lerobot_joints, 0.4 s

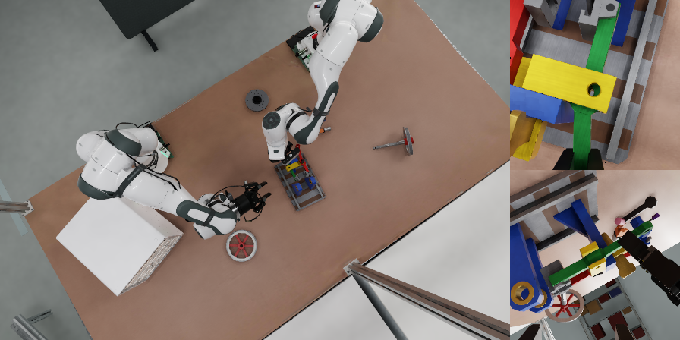R joints -19 17 41 -135 90 127 63, 445 -142 194, -1 93 -37, -87 17 47, 51. L joints -34 26 -28 -113 41 135 -96, 363 12 118, 28 5 -96, 14 -99 -1, 12. Camera 547 -258 1466, -16 9 -98, 56 83 -1
{"right_j1.pos": -18.9, "right_j2.pos": 17.2, "right_j3.pos": 41.1, "right_j4.pos": -134.5, "right_j5.pos": 89.7, "right_j6.pos": 127.4, "right_j7.pos": 63.3, "right_grip.pos": 57, "left_j1.pos": -34.0, "left_j2.pos": 26.3, "left_j3.pos": -27.6, "left_j4.pos": -113.3, "left_j5.pos": 41.1, "left_j6.pos": 135.4, "left_j7.pos": -96.2, "left_grip.pos": 13}

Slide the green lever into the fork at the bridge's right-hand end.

{"right_j1.pos": -18.9, "right_j2.pos": 17.2, "right_j3.pos": 41.1, "right_j4.pos": -134.5, "right_j5.pos": 89.7, "right_j6.pos": 127.4, "right_j7.pos": 63.3, "right_grip.pos": 57, "left_j1.pos": -33.7, "left_j2.pos": 26.9, "left_j3.pos": -27.8, "left_j4.pos": -112.4, "left_j5.pos": 40.4, "left_j6.pos": 135.4, "left_j7.pos": -94.6, "left_grip.pos": 0}
